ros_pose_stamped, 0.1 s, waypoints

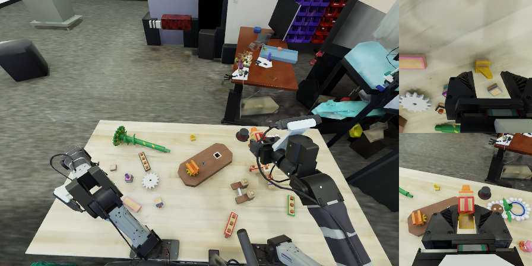R 347 -151 341, 87 24 -42, 27 -96 0, 31. L 263 556 40, 3 2 -100, 44 90 3, 61. Camera -58 76 865, 63 1 -78, 4 -100 2
right_pose: {position: {x: 0.3468, y: -0.1513, z: 0.3414}, orientation: {x: -0.834, y: -0.115, z: -0.534, w: 0.073}}
right_gripper: {position: 0.0311}
left_pose: {position: {x: 0.2625, y: 0.5562, z: 0.0400}, orientation: {x: 0.226, y: 0.974, z: 0.011, w: 0.011}}
left_gripper: {position: 0.0605}

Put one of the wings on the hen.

right_pose: {position: {x: 0.3460, y: -0.1514, z: 0.3411}, orientation: {x: -0.836, y: -0.116, z: -0.532, w: 0.071}}
right_gripper: {position: 0.0000}
left_pose: {position: {x: 0.2590, y: 0.5549, z: 0.0273}, orientation: {x: 0.223, y: 0.975, z: 0.015, w: 0.011}}
left_gripper: {position: 0.0616}
